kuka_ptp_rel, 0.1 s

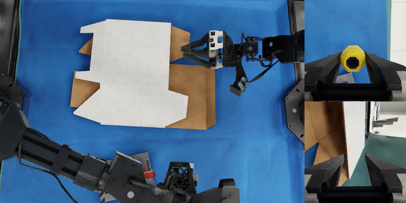R joints -37 14 56 -40 -58 -77, 154 -85 100, 4 96 -28, 2 28 96, 34. L joints -23 33 -22 4 56 -24, -218 -78 136, -9 -38 -92, -100 4 9, 35. Camera -129 24 789, 20 -2 -98, 1 -100 2

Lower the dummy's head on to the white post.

L: PTP_REL {A1 -1.33, A2 -2.15, A3 1.88, A4 0.45, A5 0.87, A6 -2.96}
L: GRIP(0.0)
